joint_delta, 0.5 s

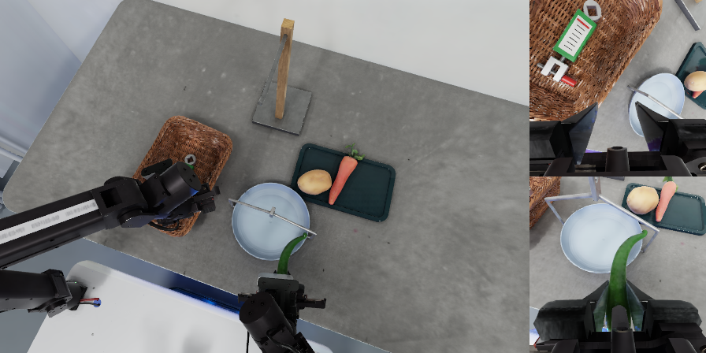R joints 52 53 31 -35 26 31, 198 -163 89, 62 12 -78, 23 -97 3, 23. L joints -40 94 71 -47 -2 -73, 286 62 106, 27 -21 -94, 50 -80 32, 56. Camera 190 -126 805, 29 9 -95, 31 -95 0

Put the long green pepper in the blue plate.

R453818593738525534481 L645606614305508999500
